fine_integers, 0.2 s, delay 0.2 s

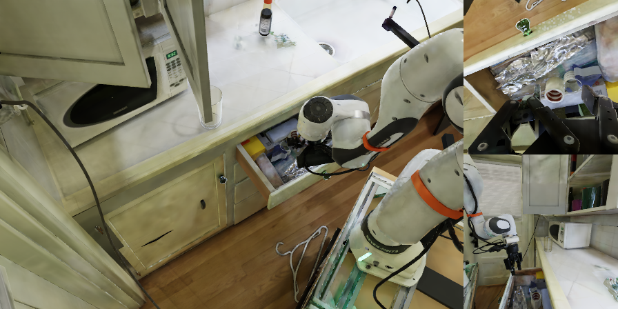R 309 -161 -15, 6 -32 -95, 78 61 -16, 56. Camera 166 532 1011, 28 -44 -85, -84 -54 0
30879,-16056,-1471,12466,26442,-3926,5633

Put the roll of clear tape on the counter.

36775,-23689,-6769,16192,23935,-2373,7383
